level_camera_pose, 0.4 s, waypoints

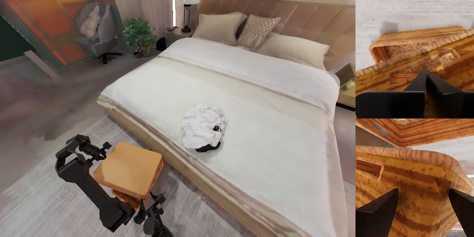R -212 829 -38, -57 39 72, -79 0 -62, 58. L -551 802 194, 27 95 -17, 53 1 85, 0. Camera 1154, -1 82 57, 100 1 0
R447707240443539572421500438058 L362700298527595483553501585000

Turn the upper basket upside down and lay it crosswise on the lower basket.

R446708238445541572421503438056 L366706298531593480553501585000
